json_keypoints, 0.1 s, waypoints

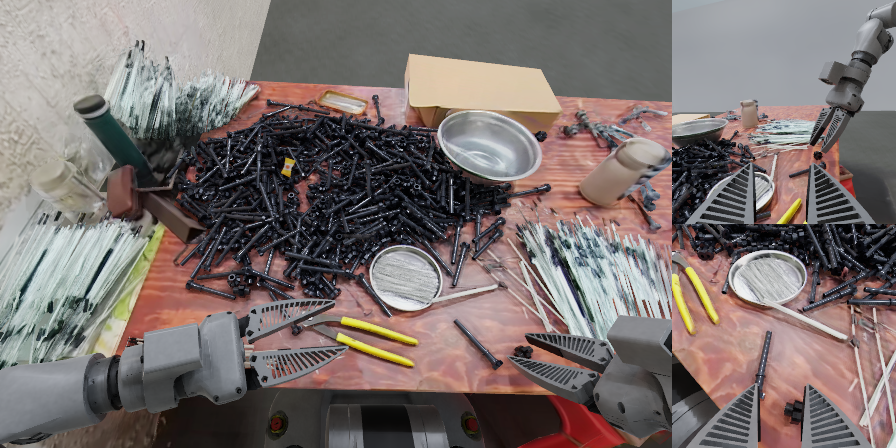R 479 -206 56, 45 39 -81, 66 -75 0, 42. L 486 101 155, 28 -95 -15, -96 -27 -8, 51. Camera 355 89 589, 57 1 -82, 0 -100 -1
{"right": {"points": [425.1, -252.4, 152.6, 458.3, -182.8, 55.6, 499.1, -229.5, 55.9]}, "left": {"points": [451.6, 214.3, 172.6, 451.7, 90.8, 152.3, 519.5, 110.2, 157.9]}}

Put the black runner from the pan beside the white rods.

{"right": {"points": [425.2, -167.7, 148.6, 473.3, -94.0, 61.0, 510.7, -145.6, 61.4]}, "left": {"points": [451.0, 214.0, 171.9, 450.7, 90.3, 151.8, 519.5, 110.0, 157.9]}}
